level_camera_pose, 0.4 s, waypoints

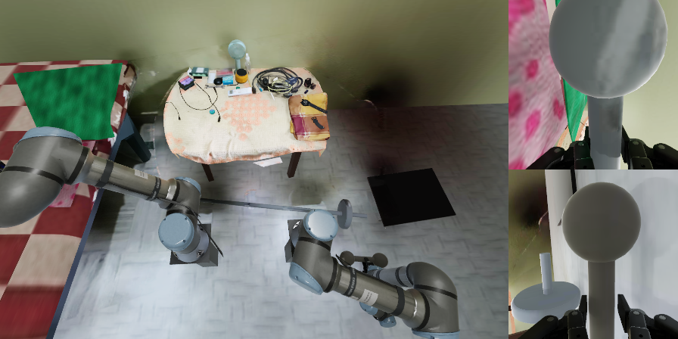R 644 1420 164, 4 40 92, -4 92 -39, 39. L -909 817 559, 23 24 95, -2 -97 24, 33. Camera 1469, -1 88 48, 100 1 0
R661855291504540592496592461039 L273704390523524595498403524033

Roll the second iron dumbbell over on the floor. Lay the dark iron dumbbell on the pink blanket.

L263706391521523595500403524000
